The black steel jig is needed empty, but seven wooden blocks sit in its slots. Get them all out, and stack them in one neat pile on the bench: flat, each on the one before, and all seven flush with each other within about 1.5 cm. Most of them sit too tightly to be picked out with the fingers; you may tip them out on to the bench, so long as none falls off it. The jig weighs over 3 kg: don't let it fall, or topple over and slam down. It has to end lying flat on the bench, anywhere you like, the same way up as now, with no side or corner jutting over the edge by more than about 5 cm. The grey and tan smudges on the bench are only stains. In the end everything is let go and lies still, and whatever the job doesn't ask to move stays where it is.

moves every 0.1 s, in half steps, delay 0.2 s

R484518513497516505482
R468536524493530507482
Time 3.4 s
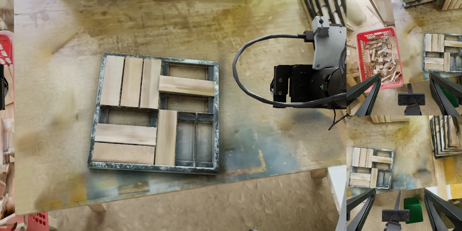C567 R568639325498588547600500504094 L429636317496588547600503504098

R456552535490544510490
R459558542489554512500
R464556545489562512500
R465554546490566510500
R464554545490566510500
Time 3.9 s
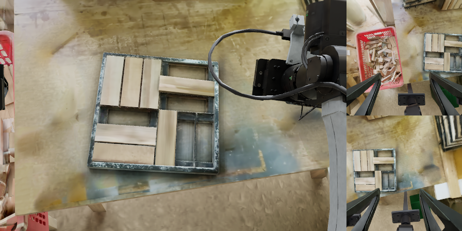C567 R559648330501592539599505486081 L429636317496588547600503504098

R465556544490566510500
R464554541493566510500
R464552541493566510500
R461548541493566510500
R460546543493564510500
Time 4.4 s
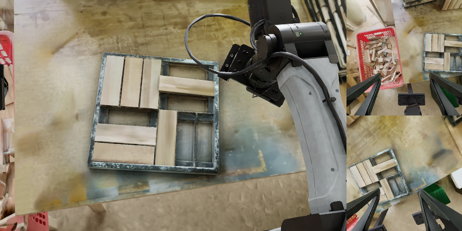C567 R548661338507596527586508449081 L429636317496588547600503504098

R459544545494564508500
R457544541494562508500
R457546541494562508500
R457546538492562509500
R455548537492562509500
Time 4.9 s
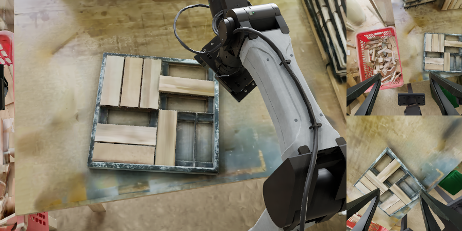C567 R539672347509598518563508422081 L429636317496588547600503504098

R452550535489560509500
R451552529486560512500
R450552526485560511500
R451554522482560512500
R453552516482554512500
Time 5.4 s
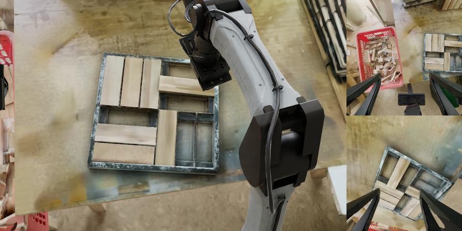C567 R529683357507599511531508405081 L429636317496588547600503504098

R464540502483542507500
R473536493484532506500
R479532492486526502500
R480534493487520501500
R483534493487516501500
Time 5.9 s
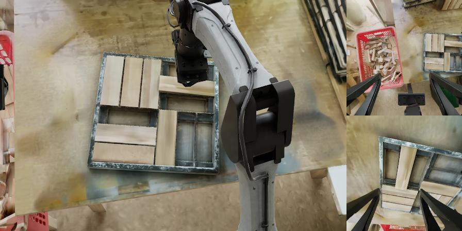C567 R523690361502600506510505401081 L429636317496588547600503504098

R484530491488512499500
R487524494490510500500
R487520494493510500500
R487522494493508500500
R487522494491508499500
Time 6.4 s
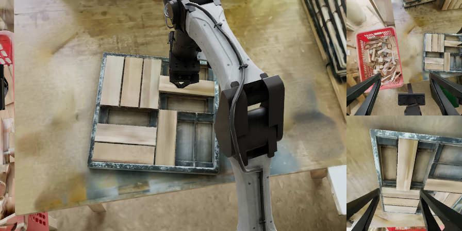C567 R521694362501600503503503400081 L429636317496588547600503504098

R489524495491506499500
R493520493491506499500
R496512488491504499500
R496508488492502497500
R496508488492502497500
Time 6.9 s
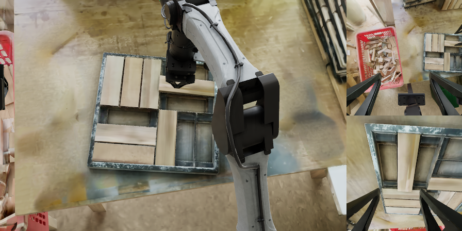C567 R519696363501600502499502400081 L429636317496588547600503504098

R498510486492502497500
R499512484492502497500
R500510486492500497500
R502506487492500497500
R502504490
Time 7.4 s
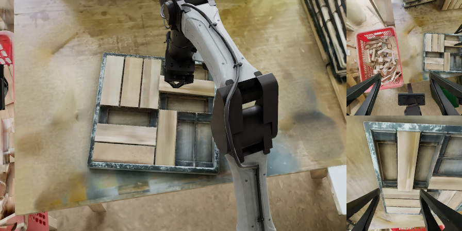C567 R519697363501600501499501400081 L429636317496588547600503504098

R501500496
hold
hold
hold
hold
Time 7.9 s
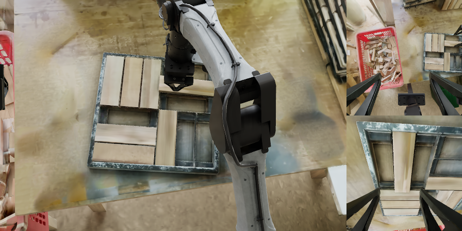C567 R519697361502600498499498400081 L429636317496588547600503504098

hold
R501524498502500501493
R502542494502502501493
R503552492
R499528502506502502500
R495512514512502504500
R495508514512502504500
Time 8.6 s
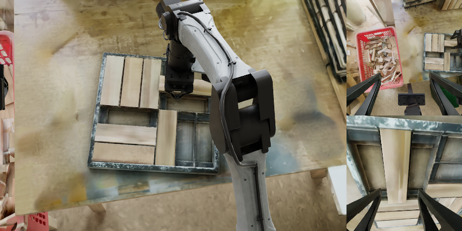C567 R520706358503600494498494400075 L429636317496588547600503504098

R497510508509502504500
R497502508508502503500
R498498510508500503500
R497500508508500503500
R498506506506500502500
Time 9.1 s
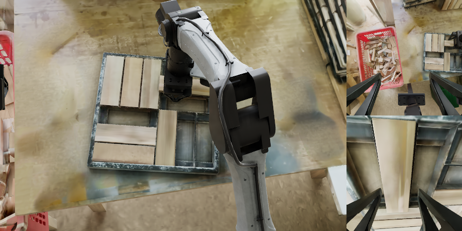C567 R519710359503600496497496400075 L429636317496588547600503504098

R499510504
R499506504
R500506503
R500504500
hold
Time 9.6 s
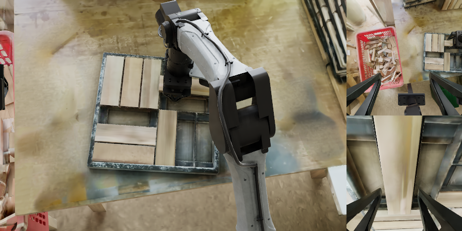C567 R519711360502600497497498400075 L429636317496588547600503504098

hold
R500500500503500502460
R502498501503500502460
R500494503503500502460
R500492500502500501460
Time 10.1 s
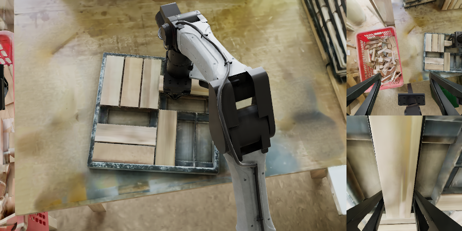C567 R519713360502600498497498400051 L429636317496588547600503504098

R500492500502500501460
R500492500502500501460
R500492500
R500494500
R500494500
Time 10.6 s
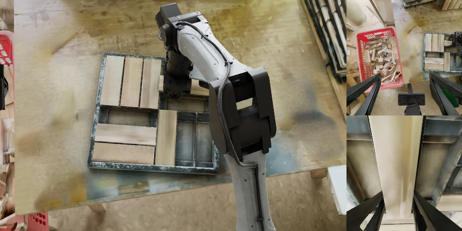C567 R519713360502600498497498400051 L429636317496588547600503504098

R500494500
R500494500
R500494500
R500494500
R500494500
R500494500
R500494500
R500494500
R502494501
R500494500
R500494500500494500490
R502494501500488500490
R500494500500476500490
R500494500500464500490
R492494504500448500490
R486494510500434500490
R475494514500418500490
R466494518500404500490
R455494515500398500490
R450496509498396499490
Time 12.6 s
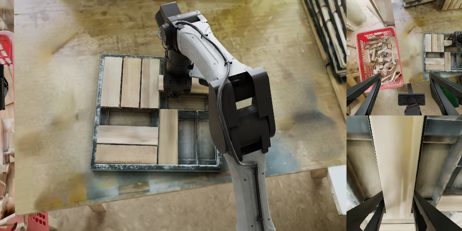C567 R518712362501600499508499400051 L429636317496588547600503504098

R442496503500396497490
R437496500500394497490
R435496496500394497490
R433496495500394497490
R434496493500394497490
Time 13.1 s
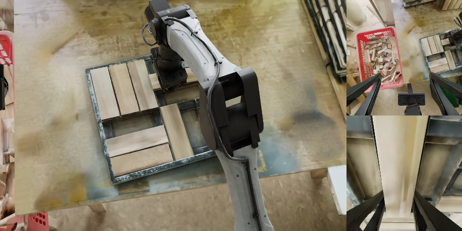C567 R511712364500600499540499408052 L429636317496588547600503504098

R435498491500396497490
R438498488502396497490
R439498487502396497490
R441498486502396497490
R440498488502396497490
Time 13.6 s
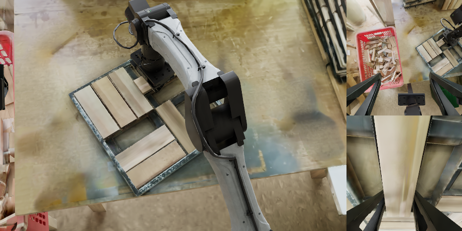C567 R502712363500600499569499427052 L429636317496588547600503504098

R443498487504398498490
R445498484504398498490
R447498482506398499490
R447498482506396499490
R447498485507396500490
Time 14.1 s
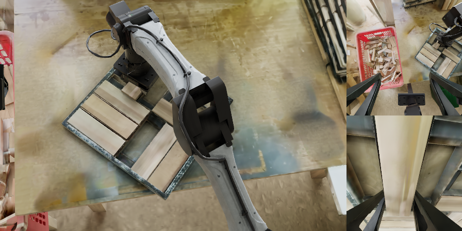C567 R492712358500600497591499458052 L429636317496588547600503504098

R448498488507396500490
R446498489509396501490
R448498491509398501490
R448498491510396502490
R449498489509396504490
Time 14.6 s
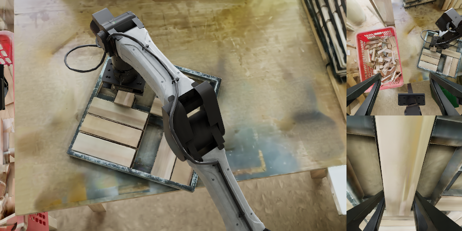C567 R487712354501600495599498487053 L429636317496588547600503504098

R451498490511396505490
R450498487511394505490
R451500483510390507490
R449498479510386507490
R448498476510382507490
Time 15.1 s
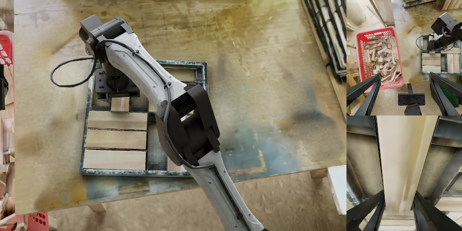C567 R483712349502600495598499518053 L429636317496588547600503504098

R448498476509382508490
R500500500500500500490
R500500500500500500490
hold
R494500501
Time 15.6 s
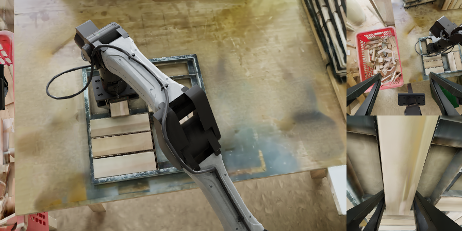C567 R482712347503600495596499527053 L429636317496588547600503504098

R498498503507494505490
R497498505513488506490
R497498505511474505490
R495498504508460503490
R496498502504444501490
R496498502504430501490
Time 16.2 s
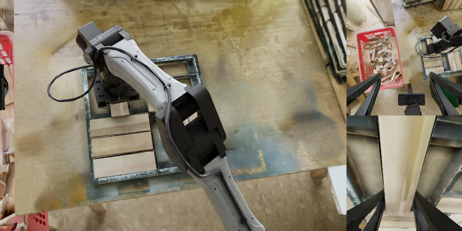C567 R482712347500600498596500527053 L429636317496588547600503504098

R493498495504414501490
R489498488504400501490
R485498480504390501490
R478498475506386502490
R475498473507384505490
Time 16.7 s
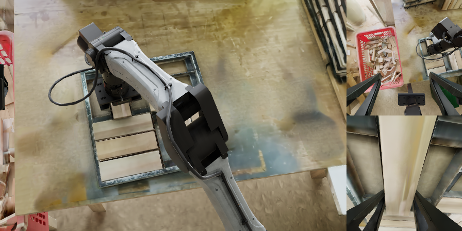C567 R484712346501600497592501539053 L429636317496588547600503504098

R469498471507384505490
R467498470507384505490
R466498469507382507490
R468498468507382507490
R470498469507382507490
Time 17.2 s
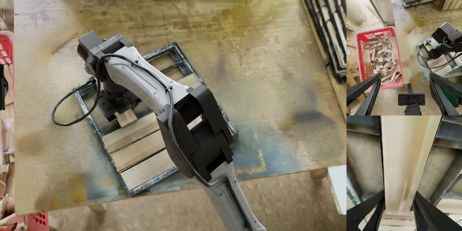C567 R485712340502600496575501567054 L429636317496588547600503504098

R471498472507382507490
R471498472508384510490
R475498473508384510490
R475496473508384510490
R477496477508384510490
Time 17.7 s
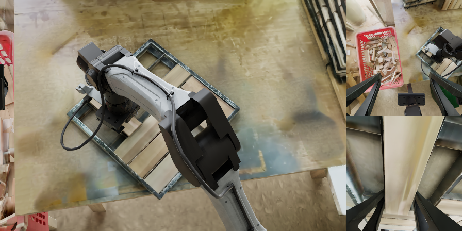C567 R486712334503600496548502588054 L429636317496588547600503504098

R479496478508384510490
R479496481508386510490
R478496482508392510490
R475496487508398510490
R475496490508404510490
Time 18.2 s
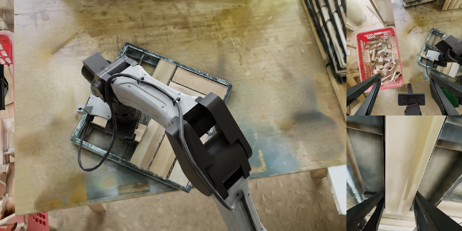C567 R490712328503600495516504599055 L429636317496588547600503504098

R500500500500500500490
R500500500500500500490
R495500504
R495500504
R493496507505486503490
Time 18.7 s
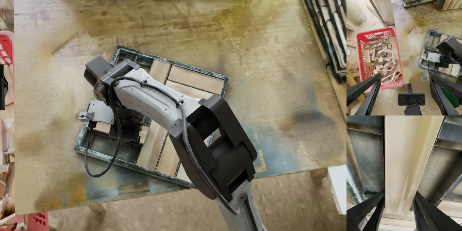C567 R490712327503600495513505599054 L429636317496588547600503504098

R490494510509472508490
R492494509509458508490
R492494509509444508490
R489494509508434506490
R486494512508424506490
R486494512508416506490
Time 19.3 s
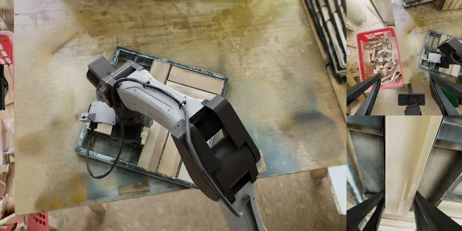C567 R491712326501600495510505599054 L429636317496588547600503504098

R488494511508410506490
R486494510508410506490
R484494509510410507490
R483494510510412507490
R483494510510416507490
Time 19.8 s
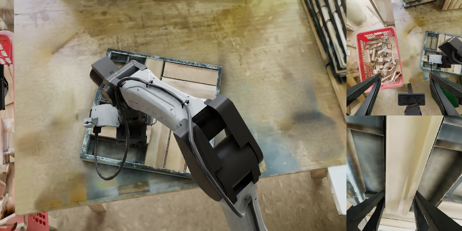C567 R493712326502600494495506600054 L429636317496588547600503504098

R480494511510420510490
R479494512510422510490
R480494511510424510490
R479494512510428510490
R478494511510446510490
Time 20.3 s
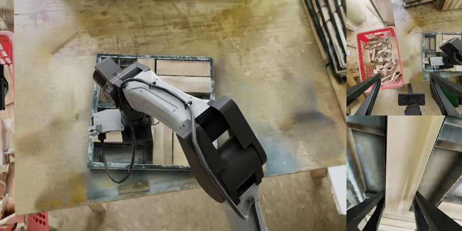C567 R495712325503600494480507598055 L429636317496588547600503504098

R475494512510466510490
R474494513511482508490
R474494513511496508490
R477494508511504508490
R479494505511514508490
R479494505510512507490
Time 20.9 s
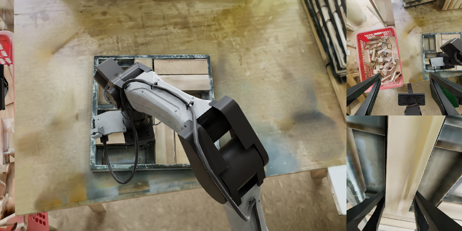C567 R495712325503600494478506597055 L429636317496588547600503504098

R478496507509508508490
R478496507507504507490
R477496506507502507490
R477496506507500507490
R477496506507500507490
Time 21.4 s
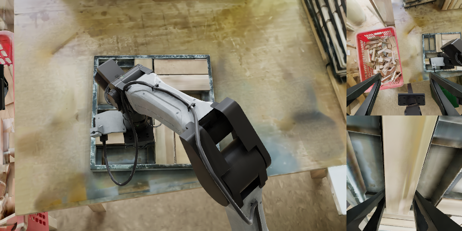C567 R496712325503600496483504598053 L429636317496588547600503504098

R478496507505500506490
R479496505504500508490
R479496505504498508490
R481496503504498508490
R481496503503498507490
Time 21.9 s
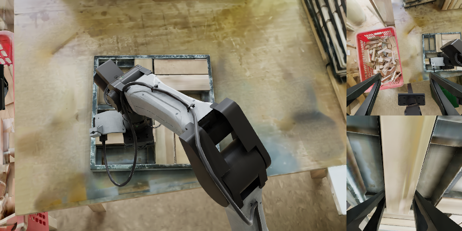C567 R496712325504600497485503599053 L429636317496588547600503504098

R482496505503498507490
R482496505501498508490
R482496505501496508490
R482496505501498508490
R482496505503498507490
R482496505503498507490
R482496505503498507490
R482496505503498507490
R482496505503498507490
R482496505503498507514
R482496505503498507510
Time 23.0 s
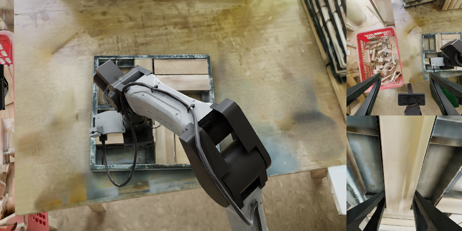C567 R496712325504600497485503599053 L429636317496588547600503504098

R482496505503498507508
R522510500496502492500
R559534495488506479500
R566540492486508475500
R568532486486510478500
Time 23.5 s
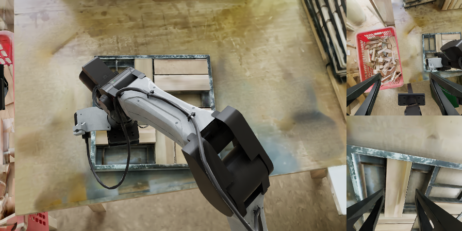C567 R485706327489599505481493598062 L429636317496588547600503504098

R564520481488512479500
R573512480488516479500
R583504479488520479500
R574504478490516479500
R556504478491512482500
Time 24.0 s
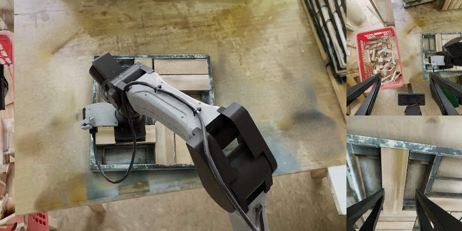C567 R490706328491600502487497599062 L429636317496588547600503504098

R538504480494506484500
R531504483495504487500
R531504483495504487500
R530504482495504487500
R527504485496504488460
